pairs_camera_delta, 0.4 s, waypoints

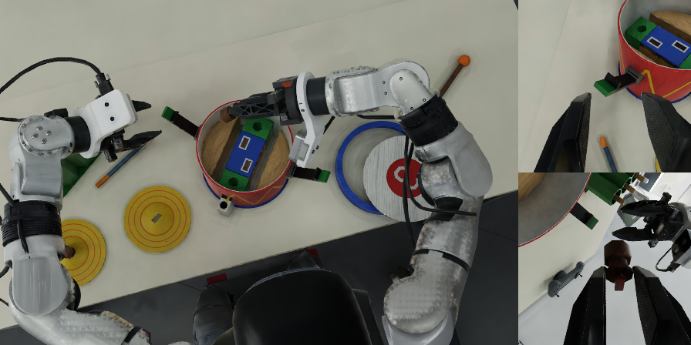R -26 -92 755, -91 7 42, -37 33 -87, 18. L -161 -75 798, 70 -22 68, 37 92 -9, 37. Camera 932, 0 -22 -98

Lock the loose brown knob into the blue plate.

R: position x=-4 y=-10 z=-17 rotation rx=-6.1 ry=-16.7 rz=+5.5 grip=-18 | L: position x=+39 y=-15 z=-50 rotation rx=+13.2 ry=+13.7 rz=+4.7 grip=+1
